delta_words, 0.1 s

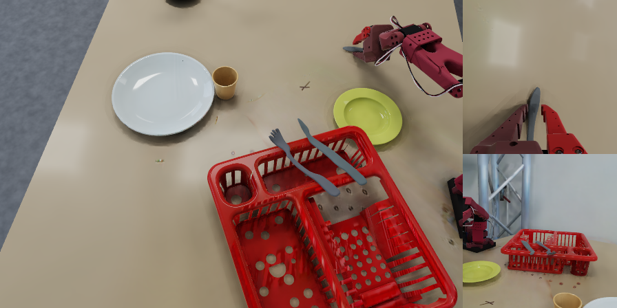R 260 548 536, -22 79 58, -8 -61 79, 14. Camera 568, 0 89 45, 100 0 0

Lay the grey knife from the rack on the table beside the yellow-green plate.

R right 1 up 7 near 2 tipaway 0 open 1
